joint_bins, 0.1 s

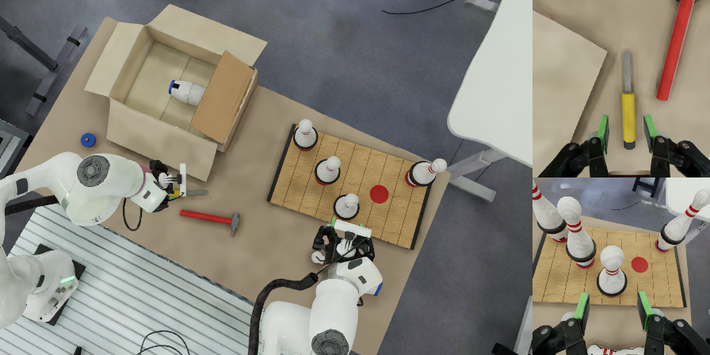R joints 6 -32 5 -160 3 174 -4, 505 -328 212, 72 9 -69, 19 -98 6, 56. L joints -37 -15 4 -149 -9 147 37, 396 145 72, 12 -21 -97, -87 -49 0, 42. Camera 372 -188 1262, 15 9 -99, 44 -90 -1

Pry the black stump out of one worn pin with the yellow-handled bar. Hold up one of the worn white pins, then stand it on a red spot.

127 136 129 131 128 133 128 171 127 133 128 128 126 133 129 130
